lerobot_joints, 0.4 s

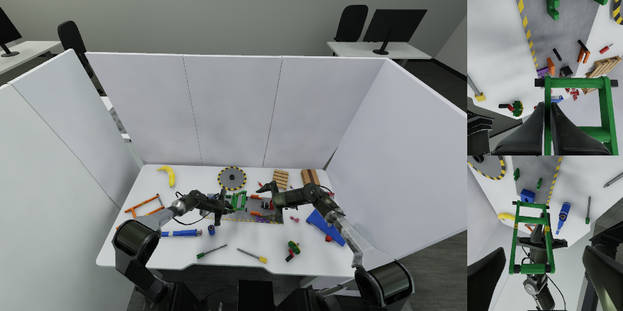R joints 21 84 -66 46 57 74, 278 -66 267, 16 71 -68, -92 -13 -36, 90. L joints -22 94 -54 -62 38 -50, 308 51 150, 20 -68 -71, 92 -12 37, 7. Camera -95 19 944, 68 4 -73, 5 -100 0
{"right_j1.pos": 20.9, "right_j2.pos": 84.2, "right_j3.pos": -65.9, "right_j4.pos": 46.0, "right_j5.pos": 57.3, "right_j6.pos": 74.3, "right_grip.pos": 90, "left_j1.pos": -22.1, "left_j2.pos": 94.5, "left_j3.pos": -54.0, "left_j4.pos": -61.5, "left_j5.pos": 38.0, "left_j6.pos": -50.4, "left_grip.pos": 7}

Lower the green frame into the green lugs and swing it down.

{"right_j1.pos": 18.3, "right_j2.pos": 80.8, "right_j3.pos": -66.2, "right_j4.pos": 57.2, "right_j5.pos": 59.9, "right_j6.pos": 80.0, "right_grip.pos": 90, "left_j1.pos": -26.4, "left_j2.pos": 92.7, "left_j3.pos": -51.4, "left_j4.pos": -76.6, "left_j5.pos": 41.3, "left_j6.pos": -49.1, "left_grip.pos": 0}
